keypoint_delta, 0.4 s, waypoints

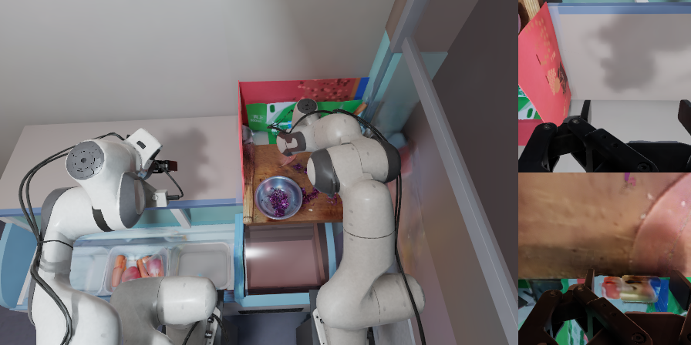R 151 1120 817, 0 97 24, -100 1 -2, 78. L -313 731 448, 0 88 48, -100 2 -3, 87. Camera 1136, -2 86 51, 100 2 0

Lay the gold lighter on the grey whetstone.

R500506507502499504493497501 L500500500495500500504500500
